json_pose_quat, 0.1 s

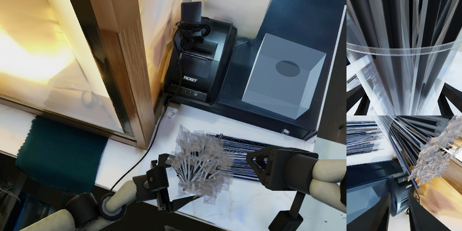R 403 -44 242, 22 63 -74, -31 77 56, 22. L 372 51 51, 47 -88 -8, -88 -47 0, 75. Camera 204 54 984, 30 9 -95, 29 -96 0
{"right": {"position": [0.403, -0.044, 0.242], "rotation": [0.156, -0.112, 0.927, 0.323], "gripper": 0.022}, "left": {"position": [0.372, 0.051, 0.051], "rotation": [0.347, 0.630, -0.379, 0.582], "gripper": 0.075}}

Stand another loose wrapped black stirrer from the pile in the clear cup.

{"right": {"position": [0.399, -0.062, 0.242], "rotation": [0.117, -0.040, 0.938, 0.324]}, "left": {"gripper": 0.068}}
